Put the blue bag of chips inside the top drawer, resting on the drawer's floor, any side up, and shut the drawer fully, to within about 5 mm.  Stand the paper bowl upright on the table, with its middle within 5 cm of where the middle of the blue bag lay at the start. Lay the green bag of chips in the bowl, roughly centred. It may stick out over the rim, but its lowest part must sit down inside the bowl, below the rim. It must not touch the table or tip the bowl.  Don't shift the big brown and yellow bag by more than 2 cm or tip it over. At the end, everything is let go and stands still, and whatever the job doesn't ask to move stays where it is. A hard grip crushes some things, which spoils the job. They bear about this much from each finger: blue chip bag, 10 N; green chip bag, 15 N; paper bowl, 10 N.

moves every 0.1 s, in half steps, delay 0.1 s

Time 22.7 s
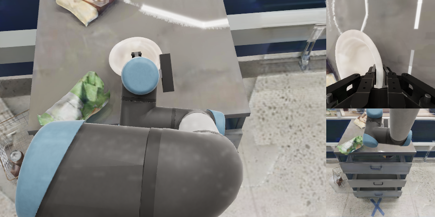C560 R484720401493582556511557418011

R508472503
R506482502
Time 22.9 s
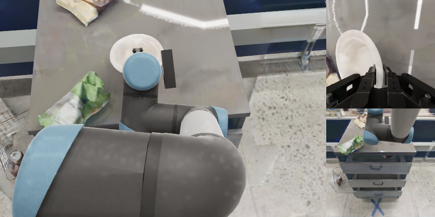C560 R485717401493582556511557418011

R504490502
R504490502
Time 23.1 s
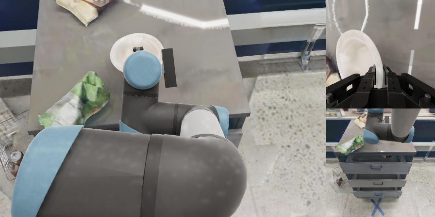C560 R485716401493582556511557418011

R502492502
R502496502
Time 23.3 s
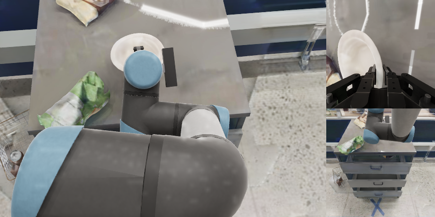C560 R486716401493582556511557419011

hold
hold
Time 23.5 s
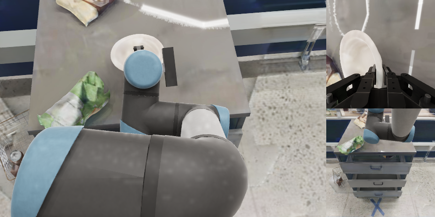C560 R486716401493582557511557419011

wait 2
R512498501
R526500504
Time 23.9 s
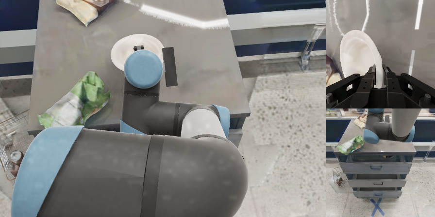C560 R486716402493582557511557419011

R560500507
R586502509
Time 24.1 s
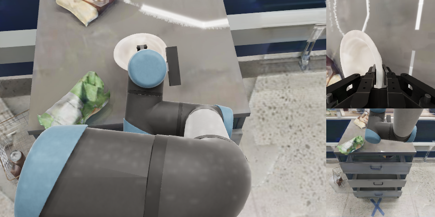C560 R489715402493582557511557419011

R619504512
R633504513
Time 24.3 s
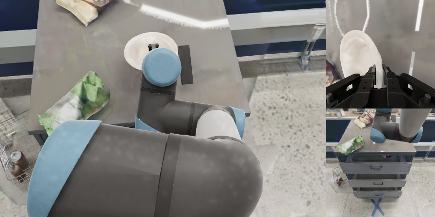C560 R498715403493582557511558419011

R645508514
R643512514
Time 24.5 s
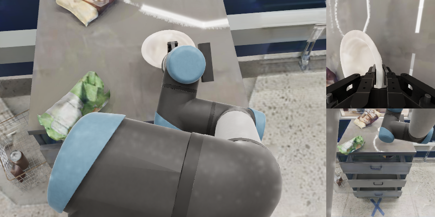C560 R510715405493582557511558419011

R637514514
R627514513
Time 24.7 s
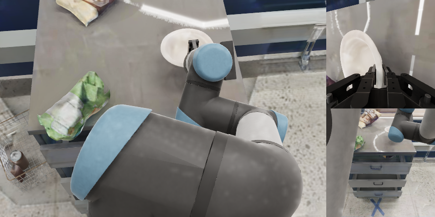C560 R523715406493582557511558419011

R598522508
R570530506
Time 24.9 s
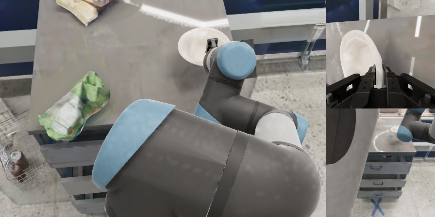C560 R535715407493582557511558419011

R532548501
R514560501
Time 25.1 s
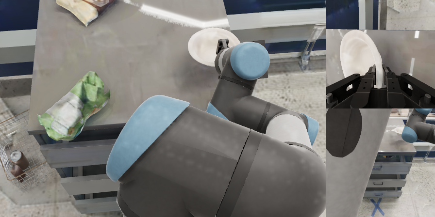C560 R540717408493582557511558419011

R500558498
R500548498
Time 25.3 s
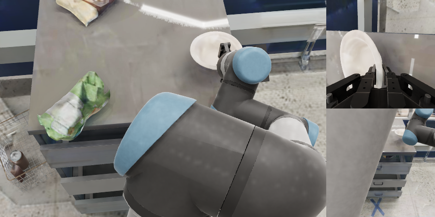C560 R541722408493582557511558419011

R498528496498500502517
R498520498498500502517
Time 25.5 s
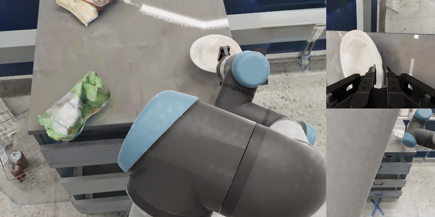C560 R541725408493582557511558419011

R498512498498500502517
R500510498498500500505
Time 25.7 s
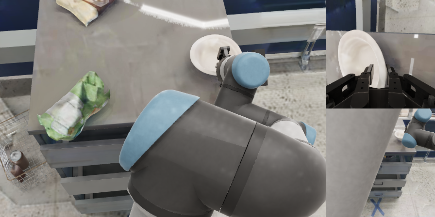C560 R541725408493582557511558419026

R498510496
R498510498
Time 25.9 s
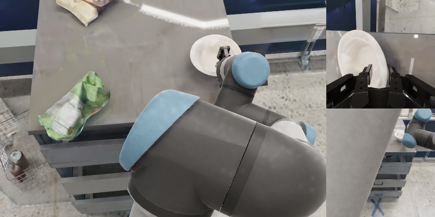C560 R542726408493582557511557419028

R498508498
R498504498
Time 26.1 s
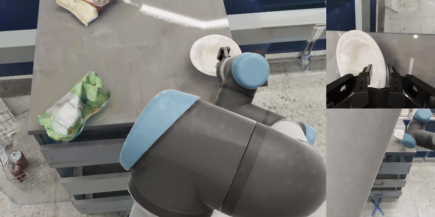C560 R542726408493582557511557419028

hold
hold
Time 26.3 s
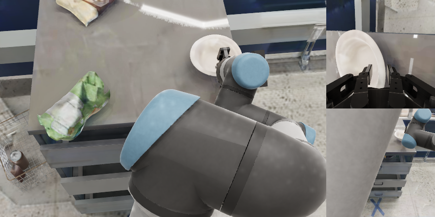C560 R541727408493582557511557419028

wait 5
R501490494
R501482488
R505454470
R508434458
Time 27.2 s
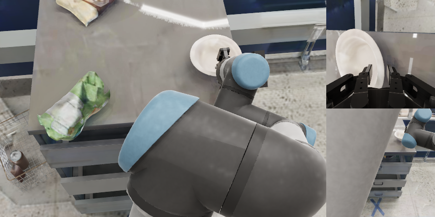C560 R541725406492582556511557418028

R502420448502498500500
R494424449502496500500
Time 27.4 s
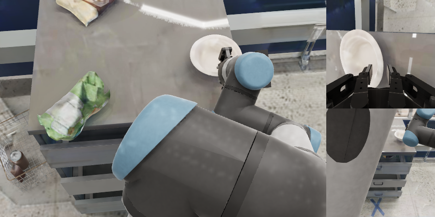C560 R542719402492582556511557418028

R462442457500490500540
R437458465498486500540
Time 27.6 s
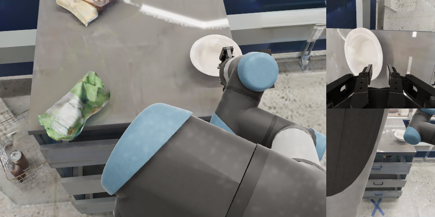C560 R540713397491582556512557419028

R400474467498478498540
R382476468498474498540
